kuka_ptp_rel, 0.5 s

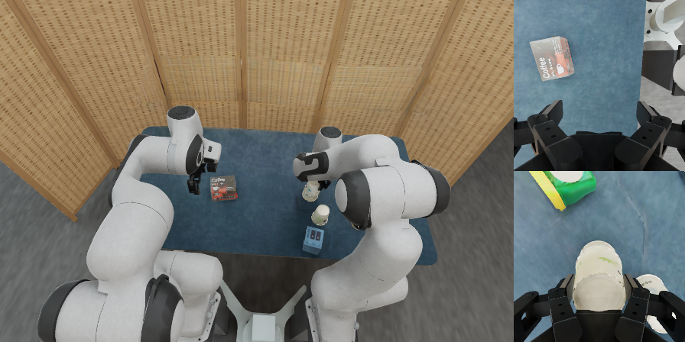R joints 9 6 -2 -143 0 148 0, 465 -193 107, -1 0 -100, -61 -79 1, 57. L joints 0 -41 0 -155 0 112 46, 322 247 300, -2 1 -100, -100 2 2, 85. Camera -195 23 1152, 56 3 -83, 6 -100 1

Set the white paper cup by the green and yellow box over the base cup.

R: PTP_REL {A1 -0.03, A2 0.51, A3 0.06, A4 0.05, A5 0.02, A6 0.48, A7 0.02}
R: GRIP(56.5)
